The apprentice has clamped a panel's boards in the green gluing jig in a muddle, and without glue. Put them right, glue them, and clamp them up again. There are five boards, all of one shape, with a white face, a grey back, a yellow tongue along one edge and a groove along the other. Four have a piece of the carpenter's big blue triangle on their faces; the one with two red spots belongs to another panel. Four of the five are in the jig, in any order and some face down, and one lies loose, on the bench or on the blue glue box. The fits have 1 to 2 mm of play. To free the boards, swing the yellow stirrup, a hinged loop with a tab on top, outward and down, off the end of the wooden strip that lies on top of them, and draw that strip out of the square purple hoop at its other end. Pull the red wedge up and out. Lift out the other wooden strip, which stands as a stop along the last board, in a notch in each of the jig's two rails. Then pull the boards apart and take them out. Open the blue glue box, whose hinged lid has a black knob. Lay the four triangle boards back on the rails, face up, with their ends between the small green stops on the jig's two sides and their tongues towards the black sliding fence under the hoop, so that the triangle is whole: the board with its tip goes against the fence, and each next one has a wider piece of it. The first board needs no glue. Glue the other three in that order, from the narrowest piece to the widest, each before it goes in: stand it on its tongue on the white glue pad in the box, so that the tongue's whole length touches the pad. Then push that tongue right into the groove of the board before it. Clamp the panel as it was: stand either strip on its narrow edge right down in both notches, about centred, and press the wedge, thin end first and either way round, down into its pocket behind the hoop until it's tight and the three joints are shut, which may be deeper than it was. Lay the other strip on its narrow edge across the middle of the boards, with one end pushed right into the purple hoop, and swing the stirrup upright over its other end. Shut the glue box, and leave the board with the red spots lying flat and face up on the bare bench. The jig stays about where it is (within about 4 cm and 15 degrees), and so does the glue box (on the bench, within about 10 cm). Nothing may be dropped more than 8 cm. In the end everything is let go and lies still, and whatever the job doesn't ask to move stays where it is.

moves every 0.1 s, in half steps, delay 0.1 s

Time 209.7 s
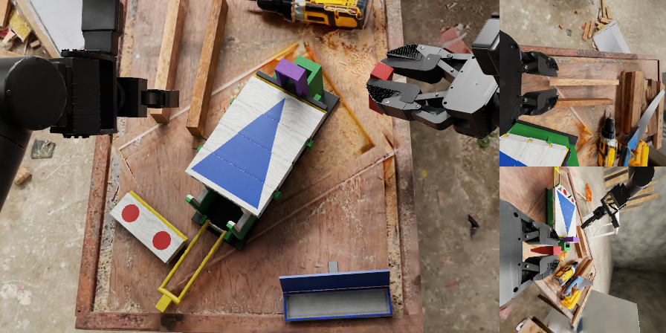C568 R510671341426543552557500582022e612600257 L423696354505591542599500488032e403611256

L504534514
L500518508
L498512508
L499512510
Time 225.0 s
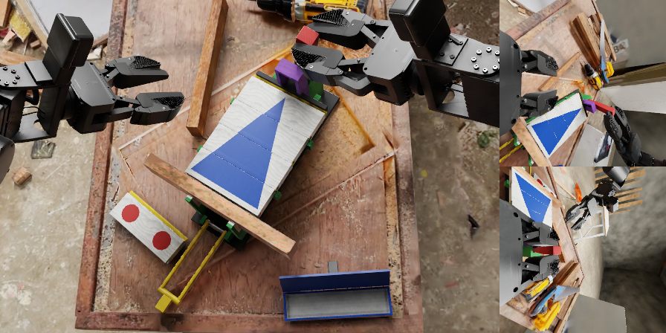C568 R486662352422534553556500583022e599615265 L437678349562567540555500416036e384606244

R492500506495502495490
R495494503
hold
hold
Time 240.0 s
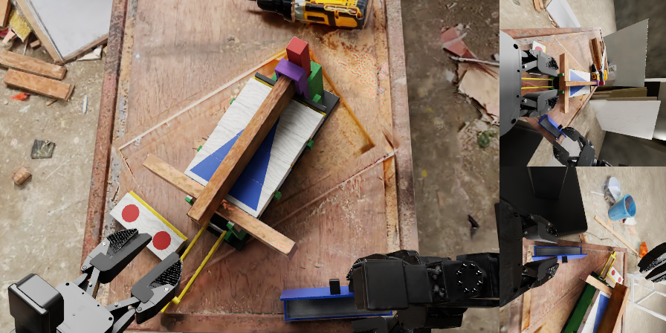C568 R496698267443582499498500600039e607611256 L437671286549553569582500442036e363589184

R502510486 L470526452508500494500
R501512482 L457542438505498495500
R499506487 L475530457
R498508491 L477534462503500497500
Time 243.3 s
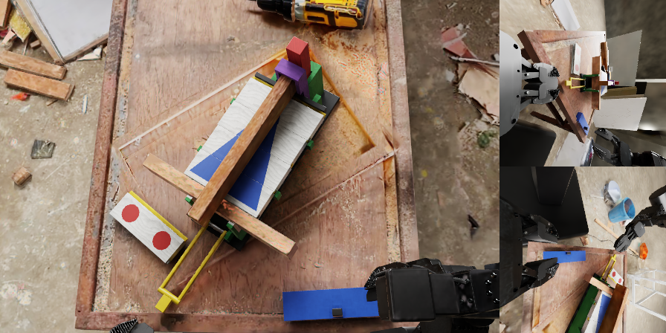C568 R503690265443582498498502600039e612600255 L422705264554537576582500442000e371612179

R513464527 L513506527
R503486511 L518508532
R499496502 L517508534
R499496502 L516508530
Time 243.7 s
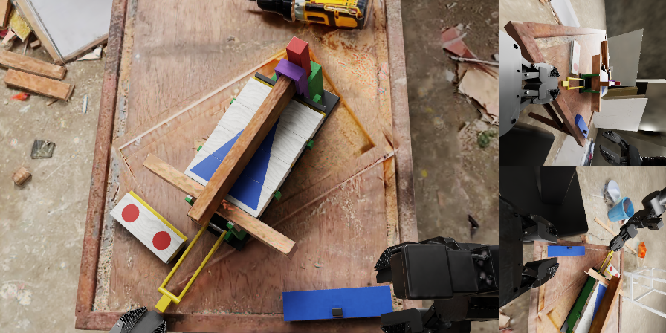C568 R505686268443582499498500600039e614593256 L425707269554537576582499442000e372614181

R499496502 L510492517
R499496502 L506476508499500502500
R501498502 L504458507495500505500
R501498502 L507448510494500507500
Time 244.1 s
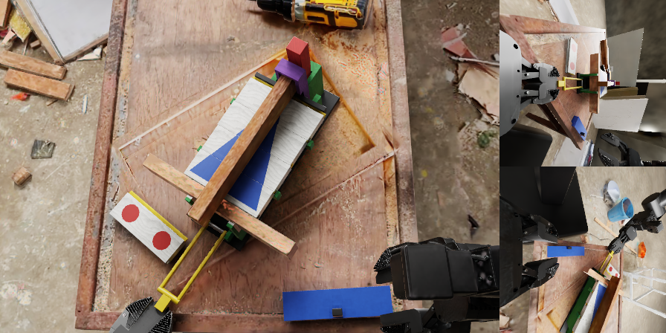C568 R505686268443582498498501600039e614593256 L427704271553540575582499443000e371611181

L513434520495500505500
L516430523492500506500
L514434523495500505500
L518438526495500505500
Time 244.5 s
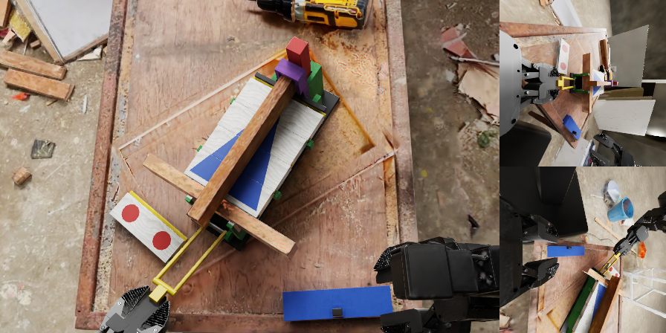C568 R505686268443582498498501600039e614593256 L429693274551545573582500443000e366601181

L520440531492500506500
L520440533495502505500
L523446538494502507500
L527450543491500508500
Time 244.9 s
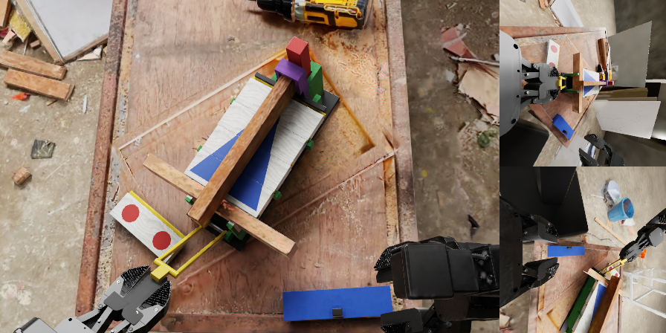C568 R505686268443582499498500600039e614593256 L433683280549553569582499443000e364593183

L527450543495500505500
L530458546496502505500
L532466547495502505500
L532464547497500503500
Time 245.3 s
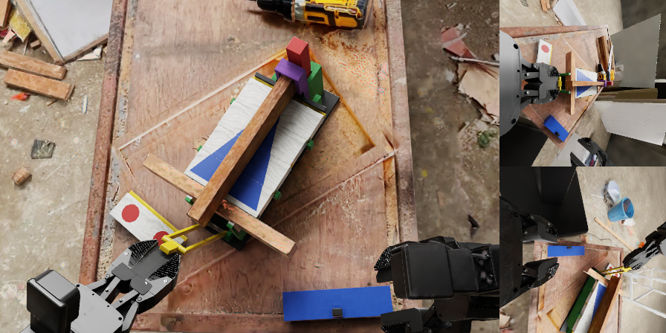C568 R505686268443582499498500600039e614593256 L439676288547559566582499443000e364595186

L521474535
L519482528498502501500
L516490523
L516488523499500502500e510532515
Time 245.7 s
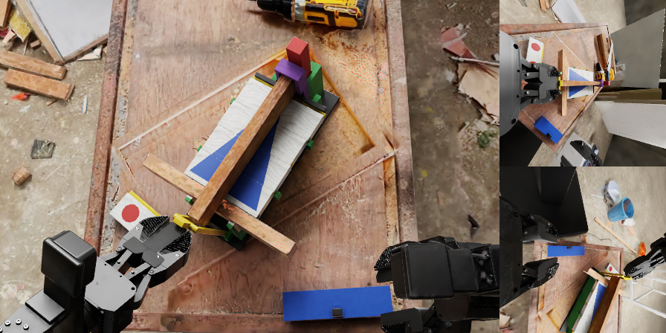C568 R505686268443582499498500600039e614593256 L443672294546561565582499442000e365600191

L512492518e509528513
L511494513498500501500
L509496507
L505494510
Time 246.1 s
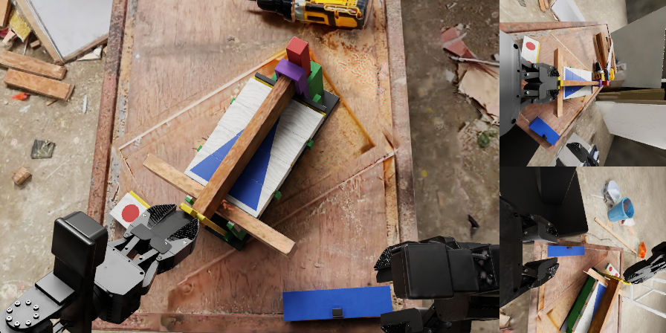C568 R505686268443582499498500600039e614593256 L445672297545563564582500443000e366605193

L505496510
L507496512498500501500
L507498512
L504496509
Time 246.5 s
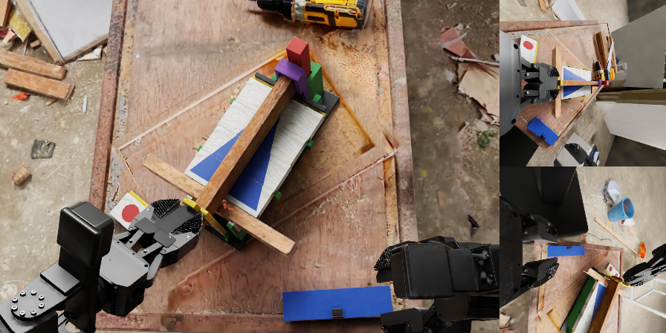C568 R505686268443582499498500600039e614593256 L446672298544564563582499443000e367606195

L502494507
L503492505
L503492505
L503492505
L503492505
L503492505
L503494505
L503494505
L503494505
L503494505
L503494505
L503494505
L481472486502500501540
L462448466502500501540
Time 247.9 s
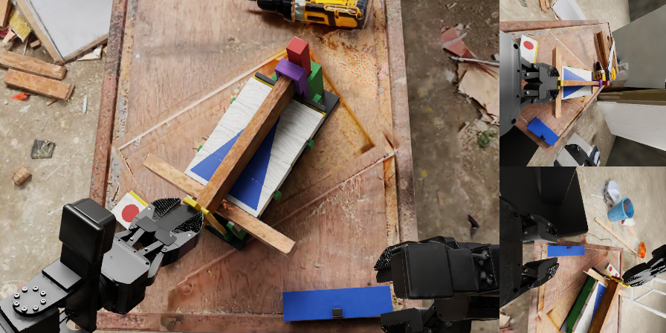C568 R505686268443582499498500600039e614593256 L445669298545563563582499443007e366603194

L442456469499500502540
L443476482498500501525
L446484491499500502513
L466494494498500501506
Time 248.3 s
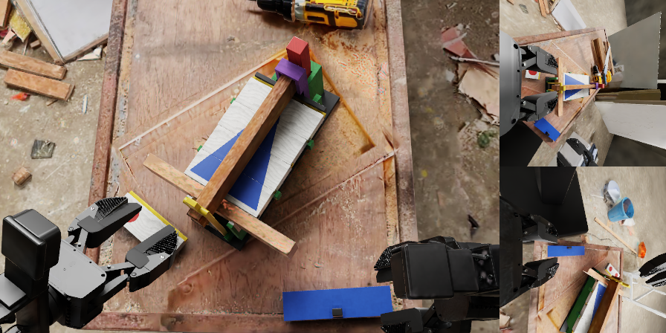C568 R505686268443582499498500600039e614593256 L435661294545562564582500442049e363591188

L472498496
L471496498
L468494503
L475496501
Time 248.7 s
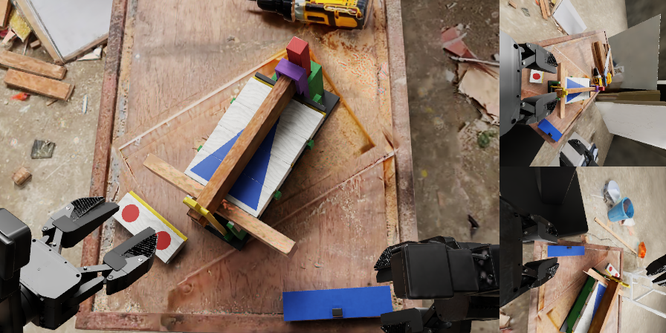C568 R505686268443582499498500600039e614593256 L431660294545563563582500442050e362586187

L479498500
L482500499
L482500499
L484498499
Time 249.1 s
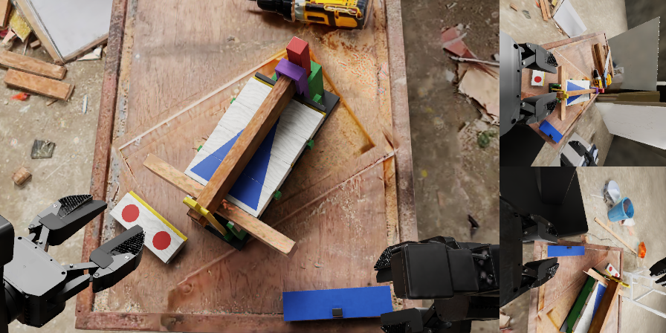C568 R505686268443582499498500600039e614593256 L428659295545563563582500442050e362584186

L484498499
L486500498
L490502497
L494504498
